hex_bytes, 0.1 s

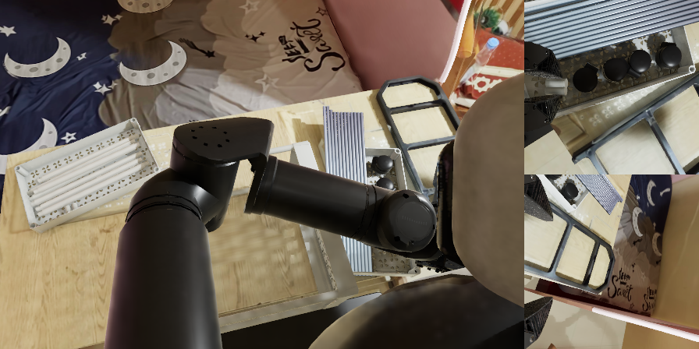R 530 575 406, -46 60 65, 83 4 56, 92. L 282 699 204, 10 95 28, 94 0 -33, 19. Camera 767, 0 89 45, 100 0 0

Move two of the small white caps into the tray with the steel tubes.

8008008008008008000007EB800841800800800D55
